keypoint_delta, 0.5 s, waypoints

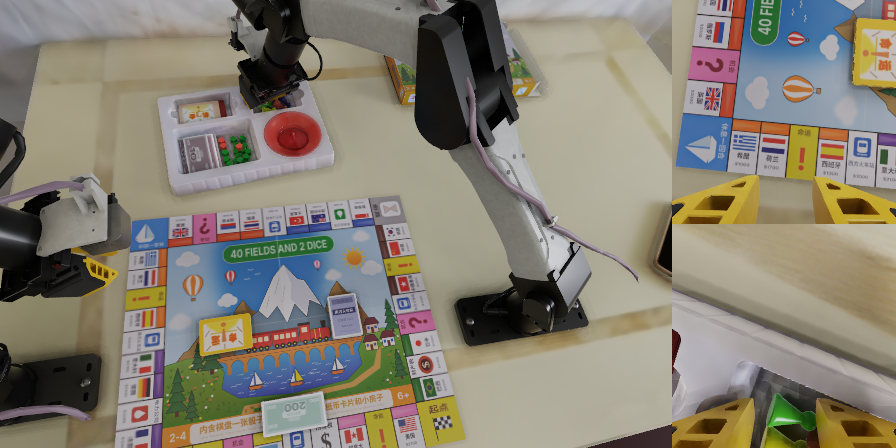R -85 532 524, -30 93 20, 77 11 63, 30. L -233 448 161, 48 87 12, 25 -1 -97, 25. Camera 558, 9 89 45, 100 -10 0

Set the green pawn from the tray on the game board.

R506504502504500497497500492 L500500500499500504502500495
